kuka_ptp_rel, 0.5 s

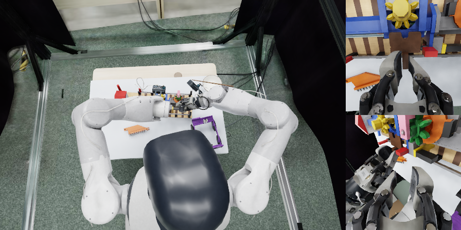R joints 18 -59 -57 -89 93 -7 31, 452 -40 123, 10 78 -61, -18 -59 -79, 22. L joints -14 -79 42 -94 -67 43 -9, 456 55 84, 36 -2 -93, -13 -99 -3, 10. Camera 9 16 1235, 33 -2 -94, -5 -100 0

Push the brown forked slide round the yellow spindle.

R: GRIP(23.2)
L: PTP_REL {A1 -1.59, A2 -1.92, A3 2.39, A4 0.89, A5 -2.72, A6 -2.33, A7 0.47}
L: GRIP(0.0)
